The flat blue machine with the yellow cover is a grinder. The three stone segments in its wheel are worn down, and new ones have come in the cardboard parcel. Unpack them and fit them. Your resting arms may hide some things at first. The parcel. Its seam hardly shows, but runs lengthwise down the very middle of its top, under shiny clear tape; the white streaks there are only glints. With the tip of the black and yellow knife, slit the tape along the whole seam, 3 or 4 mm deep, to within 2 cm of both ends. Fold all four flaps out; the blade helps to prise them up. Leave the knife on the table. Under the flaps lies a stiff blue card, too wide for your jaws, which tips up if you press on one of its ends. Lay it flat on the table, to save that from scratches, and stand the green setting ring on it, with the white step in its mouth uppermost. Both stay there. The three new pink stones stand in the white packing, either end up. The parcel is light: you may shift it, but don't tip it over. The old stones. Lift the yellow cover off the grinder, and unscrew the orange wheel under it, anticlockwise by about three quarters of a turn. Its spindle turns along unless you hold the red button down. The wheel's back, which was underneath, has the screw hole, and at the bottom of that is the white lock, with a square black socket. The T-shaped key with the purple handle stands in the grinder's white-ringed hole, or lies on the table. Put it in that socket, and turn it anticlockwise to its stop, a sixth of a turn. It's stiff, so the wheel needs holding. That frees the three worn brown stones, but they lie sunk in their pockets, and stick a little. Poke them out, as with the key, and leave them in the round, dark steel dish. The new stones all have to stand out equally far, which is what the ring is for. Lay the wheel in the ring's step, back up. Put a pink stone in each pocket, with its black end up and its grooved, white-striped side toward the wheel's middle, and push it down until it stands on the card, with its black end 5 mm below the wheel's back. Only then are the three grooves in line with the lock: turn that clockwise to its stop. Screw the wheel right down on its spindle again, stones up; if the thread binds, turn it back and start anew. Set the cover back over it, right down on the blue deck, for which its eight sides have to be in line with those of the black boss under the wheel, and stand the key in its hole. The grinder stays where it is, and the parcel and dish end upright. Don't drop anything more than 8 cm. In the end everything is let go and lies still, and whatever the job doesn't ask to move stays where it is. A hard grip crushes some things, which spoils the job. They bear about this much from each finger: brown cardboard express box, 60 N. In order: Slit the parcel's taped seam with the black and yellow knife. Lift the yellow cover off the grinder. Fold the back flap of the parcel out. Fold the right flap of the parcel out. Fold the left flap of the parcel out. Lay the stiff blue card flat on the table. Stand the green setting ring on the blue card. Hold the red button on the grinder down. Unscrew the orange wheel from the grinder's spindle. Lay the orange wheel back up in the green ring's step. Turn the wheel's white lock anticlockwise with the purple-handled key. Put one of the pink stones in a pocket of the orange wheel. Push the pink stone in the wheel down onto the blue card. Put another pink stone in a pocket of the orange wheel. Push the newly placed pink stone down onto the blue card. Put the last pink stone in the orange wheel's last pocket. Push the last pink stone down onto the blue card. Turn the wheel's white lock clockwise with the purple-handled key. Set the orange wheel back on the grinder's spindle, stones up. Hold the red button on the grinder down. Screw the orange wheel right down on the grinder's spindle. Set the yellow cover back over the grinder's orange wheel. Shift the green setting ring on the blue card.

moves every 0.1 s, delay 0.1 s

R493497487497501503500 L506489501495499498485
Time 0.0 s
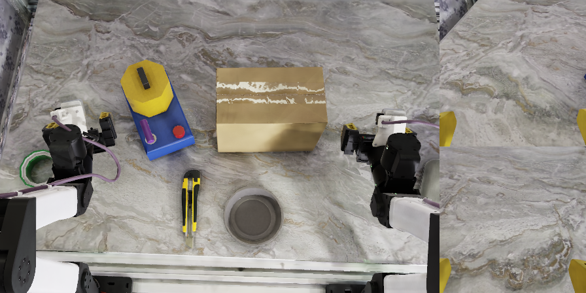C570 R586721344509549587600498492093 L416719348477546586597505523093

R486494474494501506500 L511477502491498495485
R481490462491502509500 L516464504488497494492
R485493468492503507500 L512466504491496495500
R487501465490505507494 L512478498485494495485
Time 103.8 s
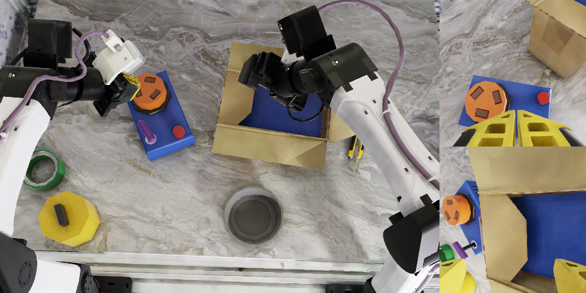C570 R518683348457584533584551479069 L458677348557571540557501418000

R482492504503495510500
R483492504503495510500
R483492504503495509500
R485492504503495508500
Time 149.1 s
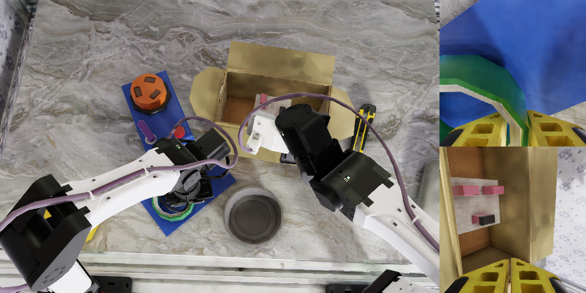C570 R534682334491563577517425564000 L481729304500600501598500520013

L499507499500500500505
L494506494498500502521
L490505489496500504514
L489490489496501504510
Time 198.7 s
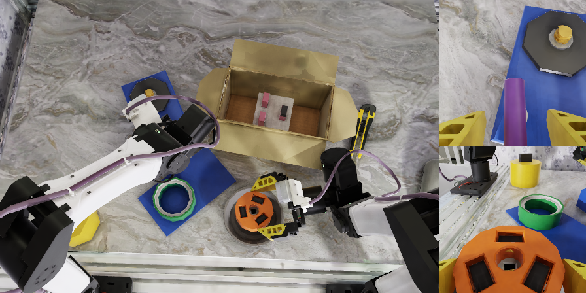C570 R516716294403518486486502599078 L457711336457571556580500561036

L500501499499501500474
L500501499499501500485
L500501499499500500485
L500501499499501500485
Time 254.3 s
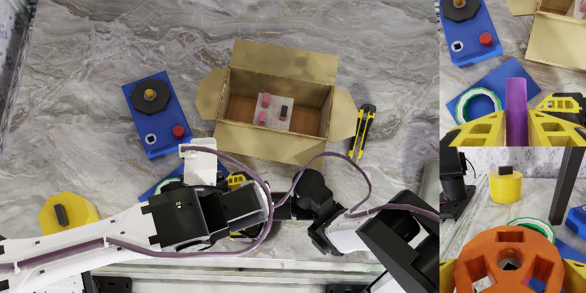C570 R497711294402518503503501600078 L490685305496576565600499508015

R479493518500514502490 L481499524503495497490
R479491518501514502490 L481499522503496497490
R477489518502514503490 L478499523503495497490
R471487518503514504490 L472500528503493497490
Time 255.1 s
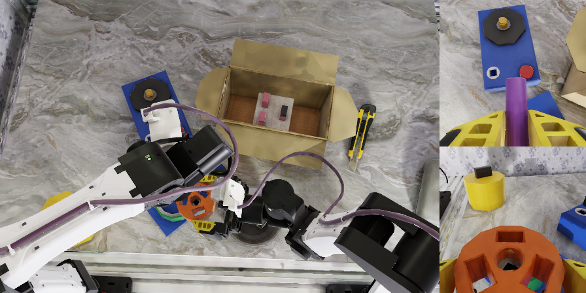C570 R484711298404521518519502598078 L473688322481575563596501528015

R479492515501512502490 L479498522503495497490
R480491516501513503490 L481501521502496497490
R479489517501514503490 L480504523501495498490
R474486515501514504490 L477506526501494499490
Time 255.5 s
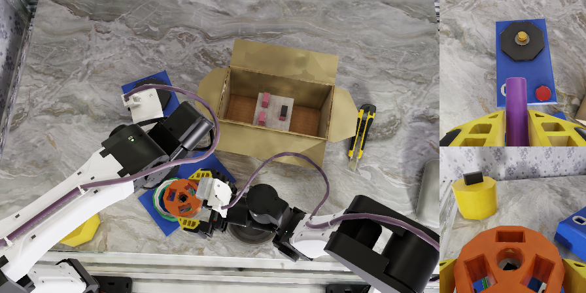C570 R478710299405520525526501597078 L464688329475575561593501537015

R478486514502512505490 L480507524501495500490
R487494514502510505490 L494512517
R494502514502509505490 L504515511503502497490
R496500512502507506490 L506514508503503497490
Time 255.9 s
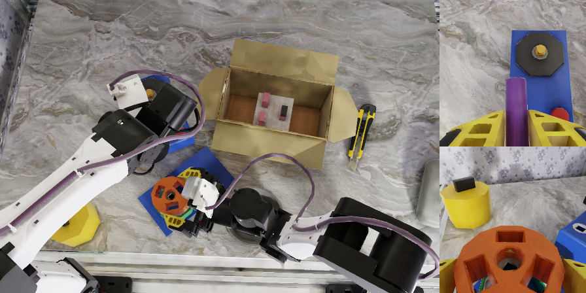C570 R473711300407521531532501595078 L457690335469575558590503544015

R495493510503506509490 L505517506502503497490
R494487509504505510490 L505515506503503498490
R494484508505504510490 L504513506503502498490
R495486507504504509490 L503512504502502498490
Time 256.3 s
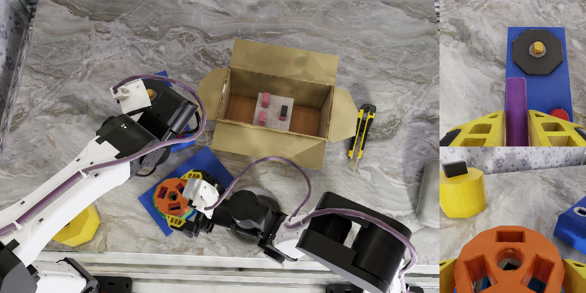C570 R473717301408523532534502594078 L458694335470575559590502544015

R495486507504504508490 L503509504
R496488507503504507490 L502510503501502499490
R496490507503504507490 L501511502
R496491507503504506490 L501511501500502500490
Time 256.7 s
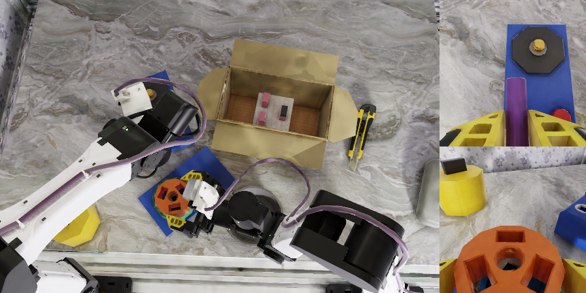C570 R473718301408523532534502594078 L458696335470575559590501543015

R496491507503504506490 L501511501
R496487507503504507490 L501509502
R496486507503504507490 L501507502
R496486507503504507490 L502506502
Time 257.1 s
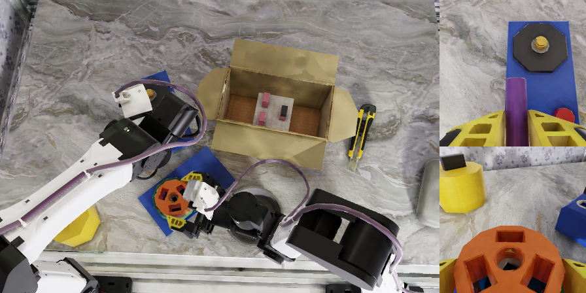C570 R473720301408523532534502594078 L457697335470575558590502543015

R496486507503504506490 L502506503
R496486507503504506490 L502506503
R496486507503504506490 L502504503
R496486506503504506490 L502502502
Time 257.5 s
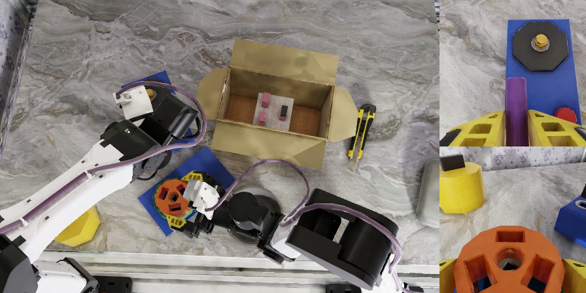C570 R473720302408522533535501594078 L458699335470575559590502543015

R496487504502503506490 L501500502
R496489503502501505490
R497492502501500503490
R499496501
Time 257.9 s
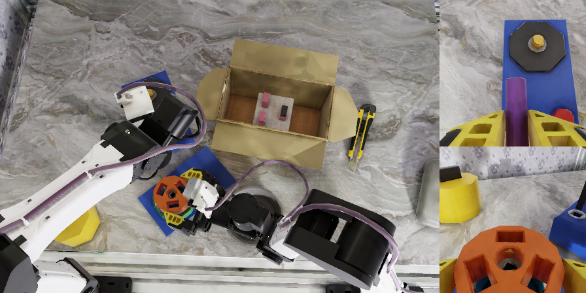C570 R472717303408517536537501593078 L458699336472575560591501542015

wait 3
R500503500 L499502499
R500506500 L498505499
R500508499 L498506500
R499510499 L499506501
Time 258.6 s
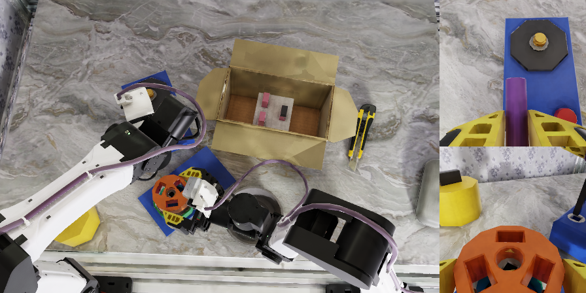C570 R472716303408517536537501593078 L457700335471575559591502542015

R499507499 L500502502
R499503499 L501501502
L501499502
L501499502
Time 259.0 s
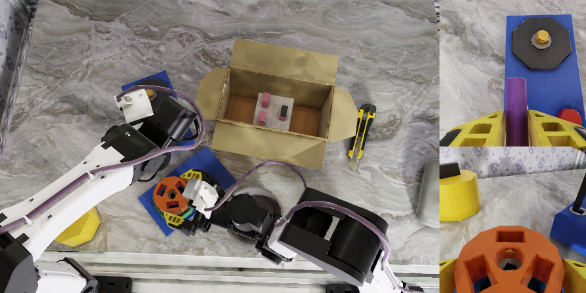C570 R472719303408518536537501593078 L457701335471575559591502542015

R499501500 L501501501
R499503500 L500502501
R499505499 L500504501
R500506499 L500504501
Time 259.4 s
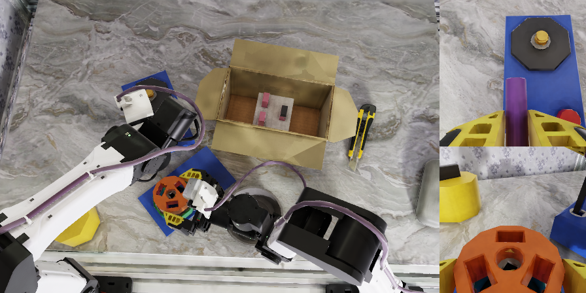C570 R472719303408517536537501593078 L457702336471575559591501542015

R500505499 L501504501
R500505499 L501505500
R500504499 L500505500
R500505500 L500506500
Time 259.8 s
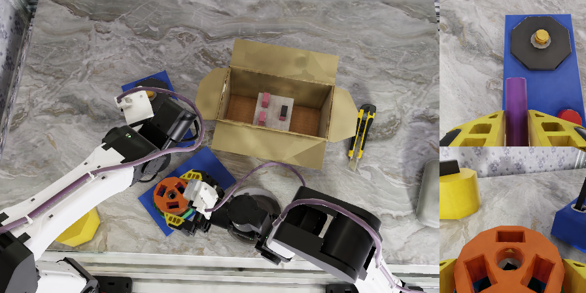C570 R472721303408517536537501593078 L457703336472575560591501542015

R500503499 L500504500
L500503500
L500502501
L500502501
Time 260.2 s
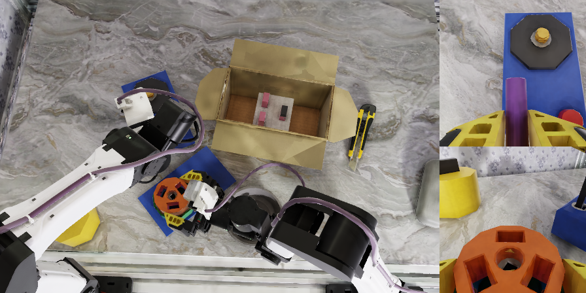C570 R472721303408517536537501593078 L457704336472575560591501542015

L500502500
L500502500
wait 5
L502504502501500499490
R500501500 L503508504502500498490
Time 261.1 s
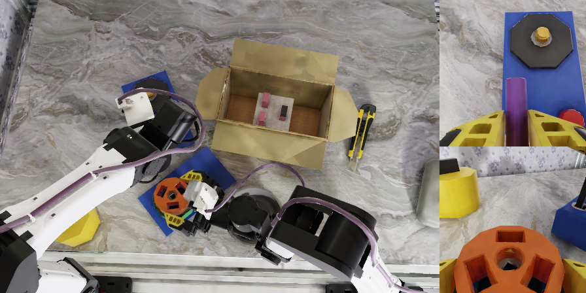C570 R472721303408517536537501593078 L457704336472575560591501542015

L503512504
L503512504
R500501500500500499516 L501513502501500499490
R500502499499500499516 L500514500500500500490
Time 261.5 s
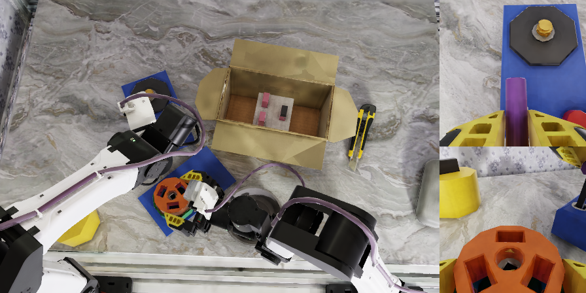C570 R472721303408517536537501593078 L457708336472575560591501542015

R506497497499500498514 L500509499
R513492495 L500504500
R519486493499500497500
R524482491499500497500
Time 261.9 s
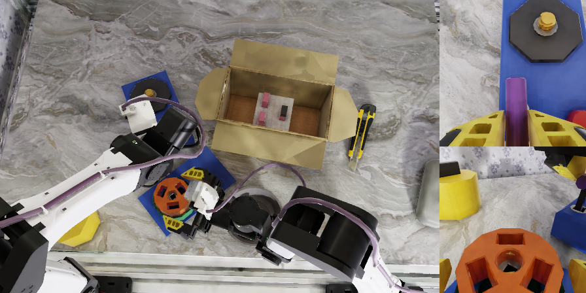C570 R473719302408515536537501593092 L457711336472575560591501542015

R525481492499500497500 L500501500500500500514
R525485492498500496500
R520497493497500494500 L497503495497500502521
R514506496496500493500 L494504492495500503509
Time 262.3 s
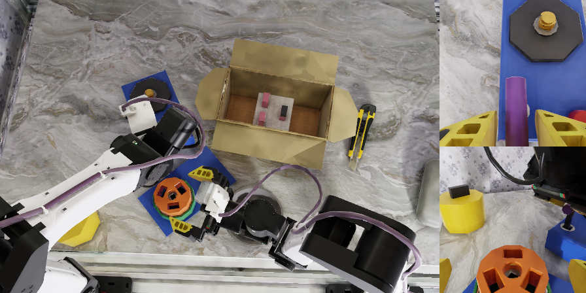C570 R477708300407510537537500593092 L457711336472575560591501542030

R511516498496500492500 L498489487496500503505
R510519498495500491500 L501475482496500503500
R510517498496500492500 L503471483498499502500
R510517498496500492500 L500459485503501497500
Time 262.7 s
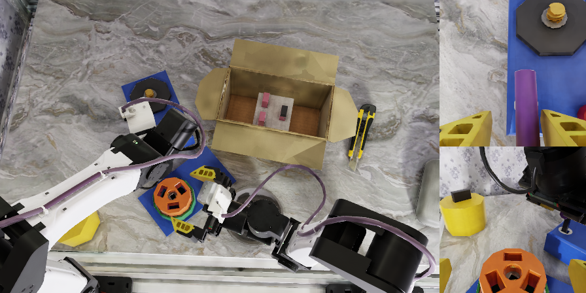C570 R478707299408510537537500593092 L456711333469577556591506542036

R508513499497500494500 L493455484507502493500
R505508500498500496500 L490464474508504491500
R503505500 L492482464506508491500
R509493502493505497500 L496498469501508495500
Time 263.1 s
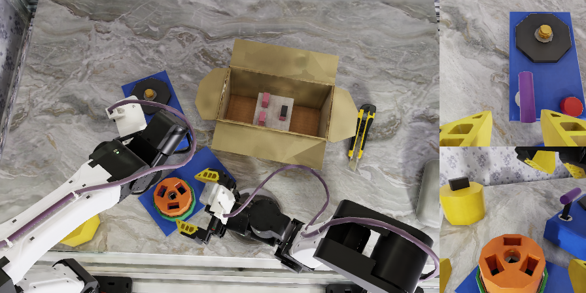C570 R480711299408516537537501593092 L455701329476574563591496540036

R517482505488511496500 L503500483500506497500
R522472509483516495491 L508495495501504497500
R524474514480520494491 L508495497501503498500
R525488518477522489489 L507495497501503498500
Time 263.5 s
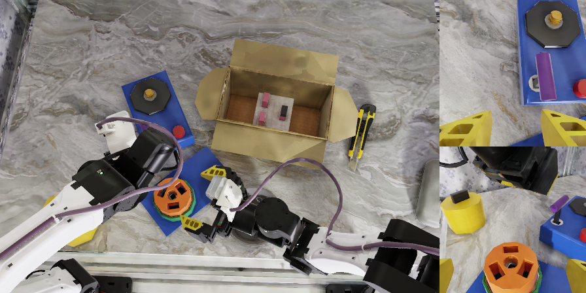C570 R485700299410518541543509590086 L453702323479575563593495537036

R522493521475523487494 L507494498501503498500
R521491526476525488490 L505495498501502498500
R521489529477526488493 L503494499
R520491533479527488489 L502495500
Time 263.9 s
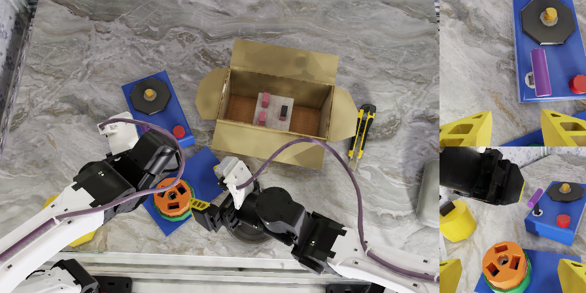C570 R490692303420533550558523578074 L454701323481575563593494535036

R518492535480527487493 L501497500
R516494539481526487488
R513498541482526486492
R512508541482526484487
